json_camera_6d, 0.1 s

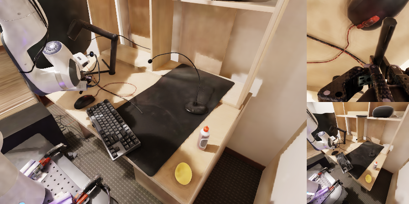R -390 -101 938, -5 30 95, -100 -1 -5, 13. Camera 619, -1 -76 -65
{"arm": {"position": [-0.390, -0.101, 0.938], "rotation": [0.002, 0.955, -0.296, -0.999, -0.013, -0.049], "gripper": 0.013}}

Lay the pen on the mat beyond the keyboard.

{"arm": {"position": [-0.351, -0.098, 0.926], "rotation": [-0.089, 0.955, -0.284, -0.996, -0.086, 0.025], "gripper": 0.000}}
